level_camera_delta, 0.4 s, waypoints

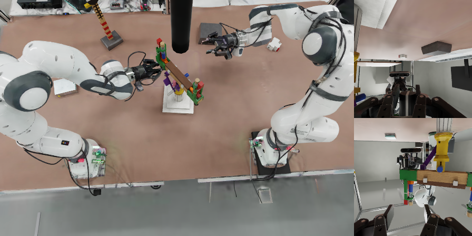R 146 871 646, -92 -15 -36, 36 3 -93, 54. L -84 950 587, 85 27 46, -48 0 88, 28. Camera 1164, 0 96 29, 100 0 0

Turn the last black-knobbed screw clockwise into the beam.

R500500500500500500501 L506496501500498500472
